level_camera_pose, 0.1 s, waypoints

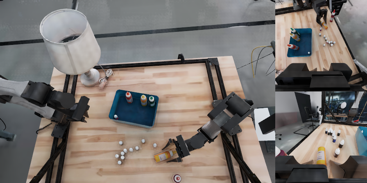R 62 983 119, -91 27 -30, -32 -1 95, 61. L -312 779 259, 55 82 -16, -27 -1 -96, 22. Camera 1001, -8 89 45, 100 9 0
R516746280409527470468499595061 L422695315555582484473499404022

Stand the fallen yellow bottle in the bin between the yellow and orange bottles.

R515746280409527469467499595000 L422695315555582484474499403022
